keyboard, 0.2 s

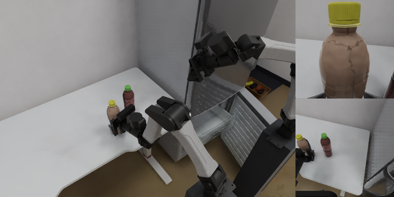R 196 547 727, -63 57 53, 62 -4 78, 74. L -170 837 713, -75 12 66, 66 0 75, 72. Camera 913, 0 68 73, 100 1 0

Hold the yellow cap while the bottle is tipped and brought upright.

L> d2 f2 s3 k1 l1 z2
